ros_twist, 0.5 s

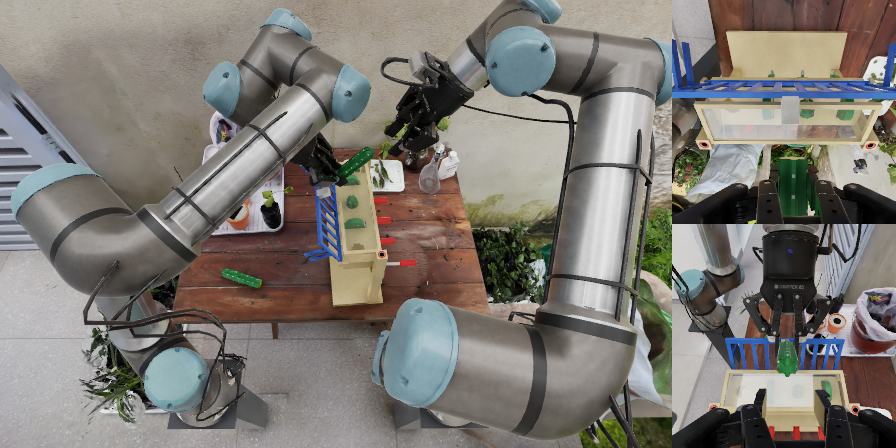R 390 -132 487, -4 55 -84, 100 7 -1, 48. L 381 -28 393, 4 -63 -78, 100 7 0, 27. Camera -134 -17 1036, 52 0 -85, 0 -100 0

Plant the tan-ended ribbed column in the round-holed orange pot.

right_twist: {linear: {x: 0.000, y: -0.001, z: 0.000}, angular: {x: 0.00, y: 0.00, z: 0.00}}
right_gripper: {position: 0.048}
left_twist: {linear: {x: 0.000, y: 0.003, z: 0.000}, angular: {x: -0.01, y: 0.00, z: 0.01}}
left_gripper: {position: 0.026}
